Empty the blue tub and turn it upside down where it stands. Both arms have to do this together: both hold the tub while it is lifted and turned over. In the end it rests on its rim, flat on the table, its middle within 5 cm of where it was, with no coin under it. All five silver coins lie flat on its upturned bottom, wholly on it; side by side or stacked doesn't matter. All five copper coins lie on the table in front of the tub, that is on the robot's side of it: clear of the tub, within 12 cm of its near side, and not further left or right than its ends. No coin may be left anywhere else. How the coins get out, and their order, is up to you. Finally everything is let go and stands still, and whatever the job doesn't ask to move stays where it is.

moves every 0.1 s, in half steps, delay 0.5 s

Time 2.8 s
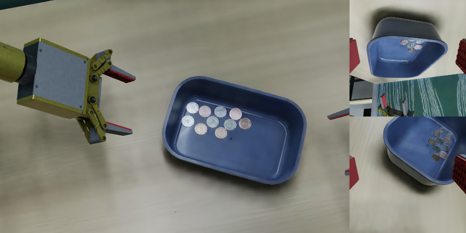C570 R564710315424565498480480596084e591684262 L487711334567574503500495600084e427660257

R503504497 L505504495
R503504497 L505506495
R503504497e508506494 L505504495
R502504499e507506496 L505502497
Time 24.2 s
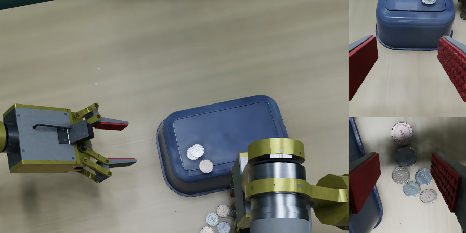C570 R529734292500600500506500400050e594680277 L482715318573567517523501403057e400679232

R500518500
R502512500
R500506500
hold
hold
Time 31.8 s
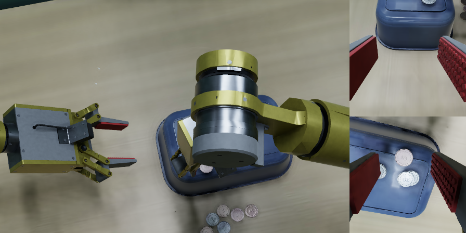C570 R514713309500600500408499460050e581657291 L482715318573567517523501403057e400679232

hold
hold
R503510503500500500483
R507522506500500500483
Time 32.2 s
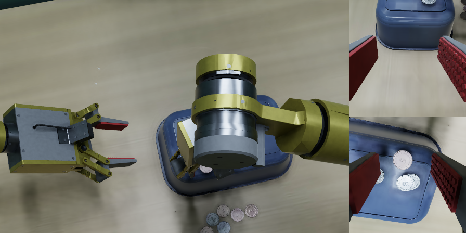C570 R514717309500600500409500459050e582657292 L482715318573567517523501403057e400679232

R505522503500500500488
R502520500
R500516500
R502514500
R502510500
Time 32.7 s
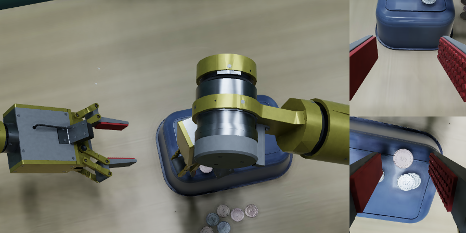C570 R515718310500600500408500460030e583658292 L482715318573567517523501403057e400679232

R500506500
hold
hold
hold
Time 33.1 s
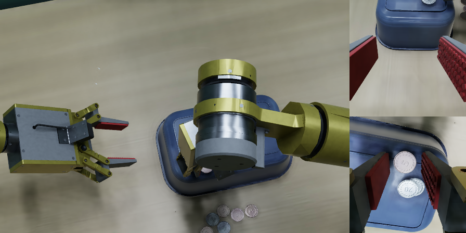C570 R515722310500600500408500460032e584659292 L482715318573567517523501403057e400679232

hold
R500500498500500500488
R500500498500500500488
R500500500500500500491
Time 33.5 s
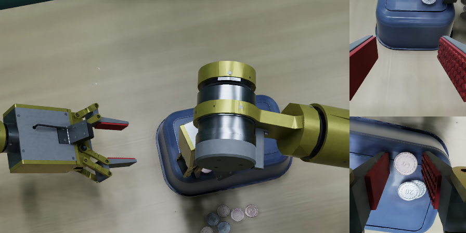C570 R515722310500600500408500460032e584659292 L482715318573567517523501403057e400679232

hold
hold
hold
hold
hold
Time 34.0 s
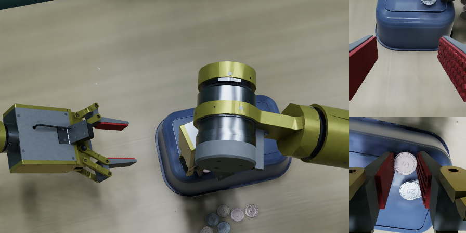C570 R515722310500600501408500460023e584659292 L482715318573567517523501403057e400679232

R500494500
R500486500
R500474500
R500464500
R498460500
R498460500
R498478501
R500494502
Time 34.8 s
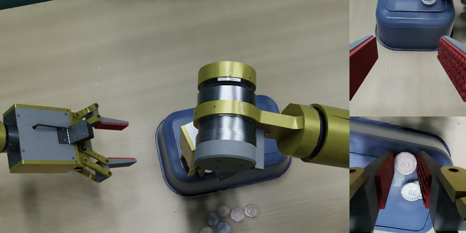C570 R516721310501600500409501459023e584659292 L482715318573567517523501403057e400679232

hold
hold
R483508469495500503495
R465516438491500504495
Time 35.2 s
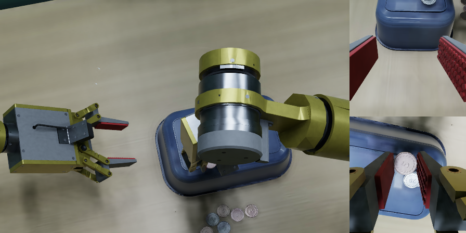C570 R516714310501600501409501459023e582656293 L482715318573567517523501403057e400679232

R462536427491500504495
R462554427490500506506
R477574449493500503500
R490584473
R495576485498500500500
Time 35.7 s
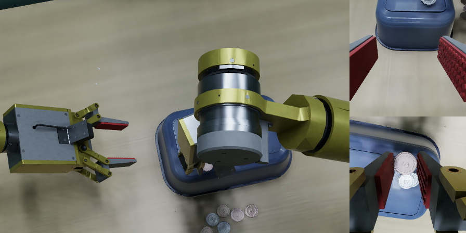C570 R512715304498600498408498460023e581658291 L482715318573567517523501403057e400679232

R497566487
R499538494
R502514499e500516484
R502504500500500502514e499512485
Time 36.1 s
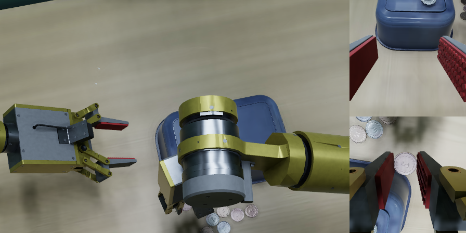C570 R505729293495600493408493460023e580663286 L482715318573567517523501403057e400679232

R499502496498500501511
R500500500500500500508
hold
hold
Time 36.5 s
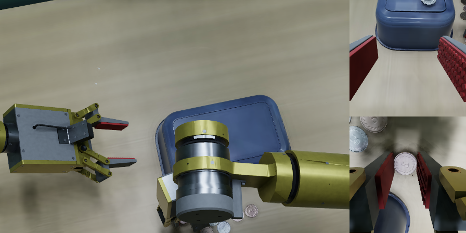C570 R506738292496600493409493460023e581667283 L482715318573567517523501403057e400679232

hold
hold
hold
hold
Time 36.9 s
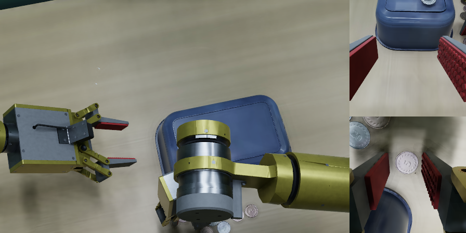C570 R505738292495600492409493460032e581667283 L482715318573567517523501403057e400679232

hold
R504468499500496500519
R510436500500492500519
R526454502504460501514
R541484501506430501500
R552500504506424499500
R554500505506426499500e536520506
R555500503506426499500e536528496
R552502496506426501500
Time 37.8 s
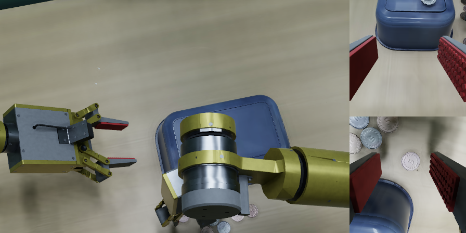C570 R508729291496600492416492447050e583667285 L482715318573567517523501403057e400679232

R555502501506424501500
R555502503506424499500e542532489
R531514501504460501500e519536472
R507524496500494502500
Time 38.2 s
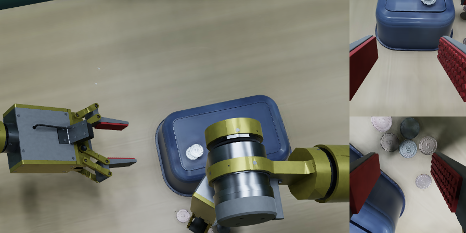C570 R519729291500600496460496409050e590668288 L482715318573567517523501403057e400679232

R502520499
R500512500e490520473
R500506500e488518473
R497502493
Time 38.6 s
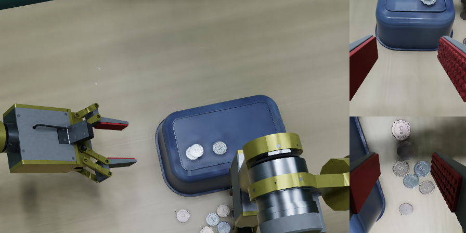C570 R529730291500600500507500400050e597673288 L482715318573567517523501403057e400679232

hold
hold
R501510502500500498483
R503520505500500500483
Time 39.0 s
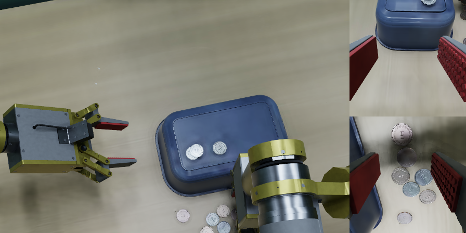C570 R529734291500600500507500400050e598676284 L482715318573567517523501403057e400679232

R503522503500500500488
R502520500e495520470
R500516500e490522465
R499512496
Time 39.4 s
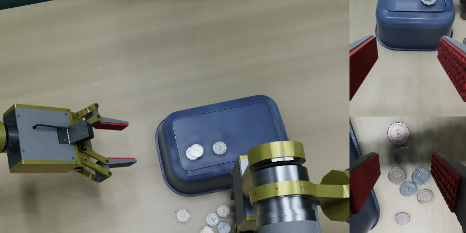C570 R529734291500600500506500400046e597678282 L482715318573567517523501403057e400679232

R500508498
R500506500
R500504500500500500489e495508486
R500500500500500500489e495506486
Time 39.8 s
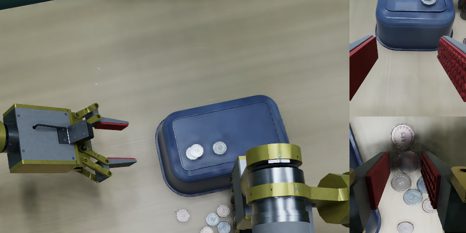C570 R530738292500600500507500400032e597680280 L482715318573567517523501403057e400679232

R499500498500500500491
R502504499
hold
hold
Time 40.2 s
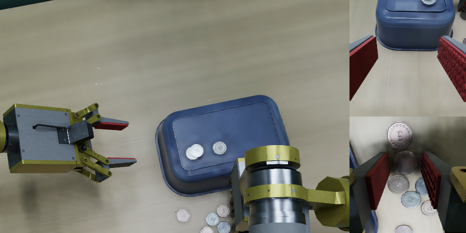C570 R529739292500600500507500400031e597681278 L482715318573567517523501403057e400679232

hold
hold
R500494500
R500486500
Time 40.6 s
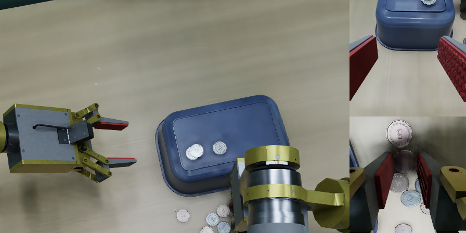C570 R529739292500600500507500400023e596681277 L482715318573567517523501403057e400679232

R500472500
R500462500e481496494
R498460501e479496493
R496462499
R496478499
R496494499
